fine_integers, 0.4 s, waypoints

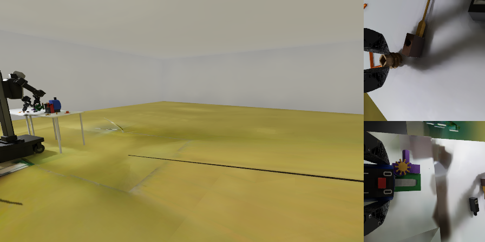R 325 82 114, 7 49 -87, 99 -10 2, 62. L 331 564 12, -20 46 -87, -92 -40 0, 22. Camera -1644 -3842 562, 90 38 -21, 39 -92 0
32505,8200,11434,-20399,-18514,-5570,6202,33115,56409,1228,-23327,15325,6229,2247

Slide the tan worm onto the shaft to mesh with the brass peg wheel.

32511,8206,11433,-20394,-18514,-5590,2134,32991,56450,2750,-23327,15325,6229,0
